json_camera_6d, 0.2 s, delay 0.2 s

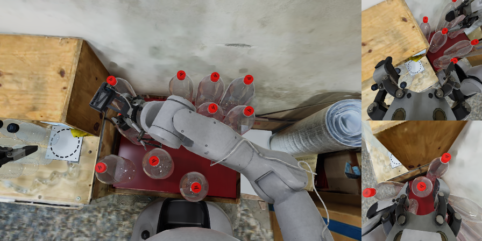R -183 -32 643, -69 -14 71, 43 -87 24, 61. L -398 27 520, 42 -45 79, 84 52 -15, 121. Camera 974, 0 -27 -96
{"right": {"position": [-0.183, -0.032, 0.643], "rotation": [-0.582, -0.472, -0.662, 0.430, -0.870, 0.241], "gripper": 0.061}, "left": {"position": [-0.398, 0.027, 0.520], "rotation": [0.343, -0.728, -0.593, 0.839, 0.521, -0.154], "gripper": 0.121}}

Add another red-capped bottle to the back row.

{"right": {"position": [-0.185, -0.026, 0.661], "rotation": [-0.582, -0.473, -0.661, 0.431, -0.869, 0.243], "gripper": 0.062}, "left": {"position": [-0.398, 0.027, 0.520], "rotation": [0.343, -0.728, -0.594, 0.839, 0.522, -0.154], "gripper": 0.121}}
